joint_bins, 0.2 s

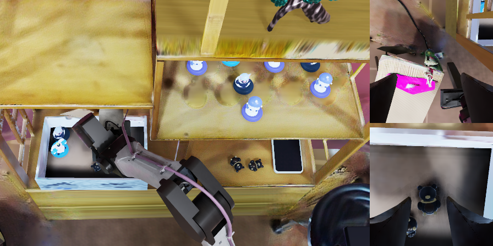R joints 45 119 78 -19 26 35, 368 64 26, 63 3 -78, 6 -100 1, 49. L joints 35 99 124 -93 17 33, 280 391 308, 45 -4 -89, -3 -100 3, 87. Camera -110 -6 1166, 43 -10 -90, -3 -100 9

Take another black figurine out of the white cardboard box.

128 127 127 130 129 127 35 128 128 128 128 128 128 255
